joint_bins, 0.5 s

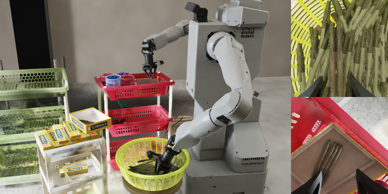R joints -62 -93 75 132 1 12 80, 328 -345 678, -12 11 -99, 64 77 1, 48. L joints 34 72 -91 -109 92 6 -37, 377 340 338, 46 -1 -89, -3 -100 -1, 37. Camera 588 1736 1286, -10 -93 -34, -99 11 0

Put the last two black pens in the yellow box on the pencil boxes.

128 128 128 128 128 128 128 138 127 120 127 139 127 126 131 111
